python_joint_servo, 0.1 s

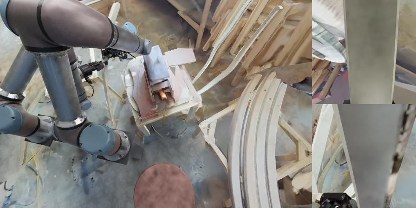R joints 83 -56 108 -123 -45 -226, 545 31 503, -16 72 -67, 47 -54 -70, 27. L joints 57 -23 133 -273 -91 -22, 521 42 482, 79 -53 -30, 42 83 -37, 43. Camera -30 -523 1264, 36 17 -92, 21 -97 -10
right.servo_j([1.451, -0.970, 1.885, -2.155, -0.792, -3.948])
right.gripper.move(0.027)
left.servo_j([0.998, -0.395, 2.326, -4.759, -1.591, -0.376])
left.gripper.move(0.043)

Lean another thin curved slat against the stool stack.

right.gripper.move(0.000)
left.servo_j([1.010, -0.387, 2.400, -4.852, -1.598, -0.376])
left.gripper.move(0.063)
